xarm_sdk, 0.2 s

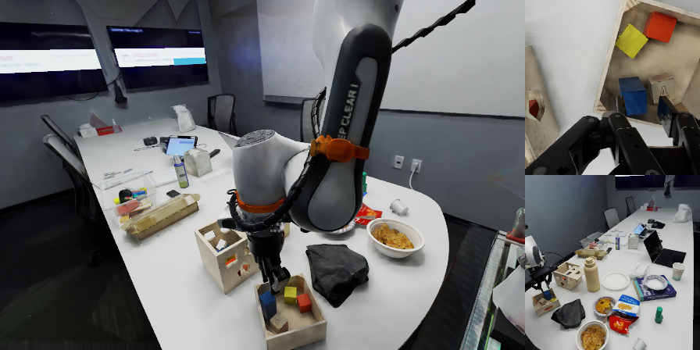R 390 253 103, -1 -1 -100, -97 22 1, 36. Camera 108 469 542, 71 -56 -42, -65 -76 -9
arm.set_servo_cartesian([389.8, 253.2, 103.1, 179.6, -0.7, -103.0])
arm.set_gripper_position(351)

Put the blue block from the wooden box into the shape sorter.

arm.set_servo_cartesian([393.2, 254.3, 91.9, 179.8, -0.2, -99.3])
arm.set_gripper_position(348)
